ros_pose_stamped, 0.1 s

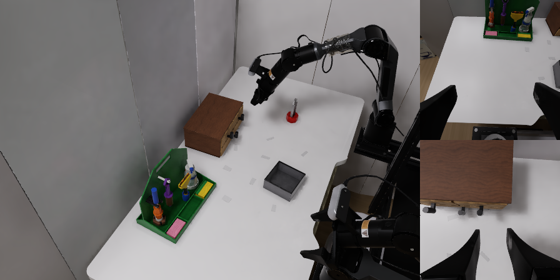R 435 -205 159, 46 6 -89, 11 -99 -1, 34. L 90 317 248, 79 2 -61, 5 -100 3, 100. Camera 95 842 1046, 32 -63 -71, -89 -45 0
right_pose: {position: {x: 0.4348, y: -0.2051, z: 0.1587}, orientation: {x: -0.970, y: -0.055, z: -0.237, w: 0.019}}
right_gripper: {position: 0.0338}
left_pose: {position: {x: 0.0902, y: 0.3175, z: 0.2479}, orientation: {x: 0.898, y: 0.028, z: 0.439, w: 0.001}}
left_gripper: {position: 0.0998}

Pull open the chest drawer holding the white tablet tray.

right_pose: {position: {x: 0.4471, y: -0.1937, z: 0.1436}, orientation: {x: -0.970, y: -0.064, z: -0.235, w: 0.016}}
right_gripper: {position: 0.0280}
